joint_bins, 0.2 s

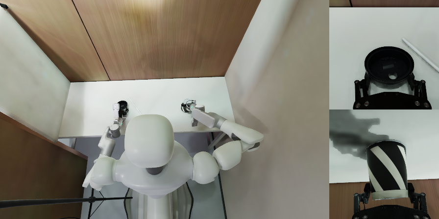R joints 88 65 -108 -108 -67 -23 35, 519 -228 84, 64 17 -75, -18 98 7, 69. L joints 6 29 12 -106 -34 26 18, 517 289 19, 90 2 -43, 2 -100 0, 69. Camera -113 -45 1230, 45 0 -89, -1 -100 0

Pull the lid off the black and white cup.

129 129 129 127 129 126 129 255 131 129 127 125 128 128 128 255
